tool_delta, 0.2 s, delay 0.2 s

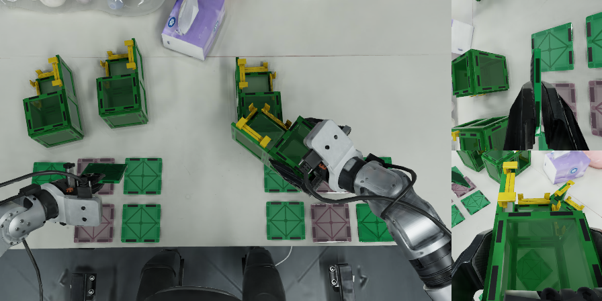R 105 669 175, -65 53 54, 64 0 77, 81. L -223 766 132, 53 70 48, -3 58 -81, 6. Camera 860, 0 97 24, 100 0 0

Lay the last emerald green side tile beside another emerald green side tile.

R473625506443506534485 L457552455513500504494
